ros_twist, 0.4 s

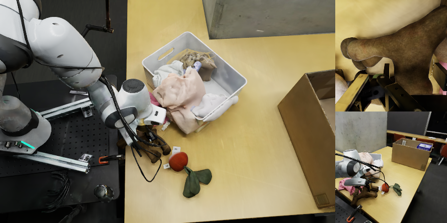R 475 -45 32, 8 -16 -98, -46 87 -17, 66. Camera 530 -433 1041, 3 45 -89, 100 -7 0

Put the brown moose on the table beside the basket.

twist: {linear: {x: 0.000, y: 0.000, z: 0.000}, angular: {x: 0.01, y: 0.00, z: 0.00}}
gripper: {position: 0.066}
